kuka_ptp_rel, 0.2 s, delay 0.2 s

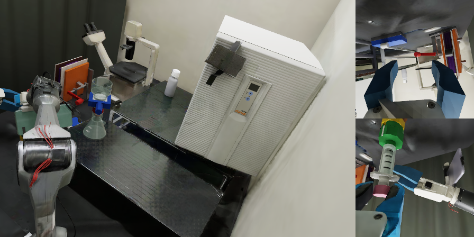R joints 50 86 -77 19 42 -64, 287 128 236, 38 66 -65, -86 51 1, 24. L joints 40 68 -27 -87 51 87, 368 266 134, 85 -34 -40, 43 89 14, 60. Camera -253 -536 786, 83 21 -51, 40 -87 29

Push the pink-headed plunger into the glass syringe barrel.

R: PTP_REL {A1 0.03, A2 -0.04, A3 0.27, A4 0.08, A5 -0.26, A6 -0.09}
R: GRIP(0.0)
L: GRIP(60.7)
